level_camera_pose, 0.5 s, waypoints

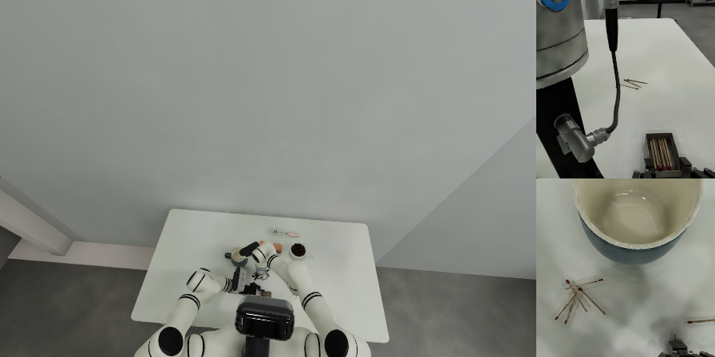R -1 1312 383, -1 100 -1, 83 2 55, 1. L 2 1303 295, 78 62 -6, -7 -1 -100, 31. Camera 1319, 2 79 62, 100 -3 0
R500828346499600499583502555001 L500826324578562494493499400031

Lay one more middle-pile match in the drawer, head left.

R501812342498600499598502520000 L500826324578562494493499400030
